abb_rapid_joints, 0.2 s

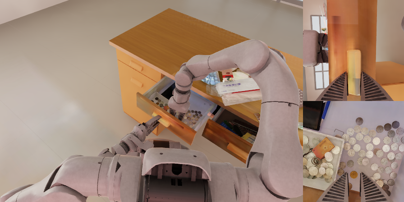R joints 37 -7 -151 -89 -151 -16 -40, 503 -67 24, 4 1 -100, -37 -93 -2, 27. L joints 102 55 35 -123 57 12 9, 474 30 46, 80 -59 -14, -11 9 -99, 30. Camera -177 45 917, 67 2 -74, 7 -100 3
T_ROB_R: MoveAbsJ [37.1,-6.7,-151.2,-89.1,-151.5,-16.3,-40.2], vmax, fine, tool0;
T_ROB_R: g_MoveTo 27.2;
T_ROB_L: MoveAbsJ [102.1,55.1,34.6,-122.9,57.4,11.6,9.1], vmax, fine, tool0;
T_ROB_L: g_MoveTo 29.7;

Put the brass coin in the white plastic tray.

T_ROB_R: MoveAbsJ [36.2,-6.4,-151.2,-88.4,-151.6,-16.2,-40.0], vmax, fine, tool0;
T_ROB_R: g_MoveTo 28.5;
T_ROB_L: g_MoveTo 24.1;
